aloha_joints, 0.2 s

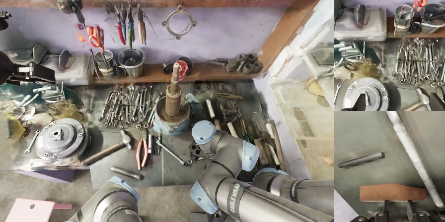R joints -44 -79 -151 -66 79 -22, 236 -271 19, -15 -45 -88, 95 -32 0, 28. L joints -44 -54 -110 -85 70 42, 378 319 431, 48 1 -88, 1 -100 0, 87. Camera 76 -1 771, 51 -4 -86, -4 -100 2
[-0.767, -0.943, -1.926, -1.475, 1.230, 0.725, 0.99, -0.760, -1.384, -2.635, -1.149, 1.372, -0.389, 0.32]

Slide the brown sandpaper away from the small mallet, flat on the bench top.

[-0.767, -0.943, -1.926, -1.475, 1.230, 0.725, 1.00, -0.659, -1.352, -2.660, -1.150, 1.358, -0.416, 0.32]
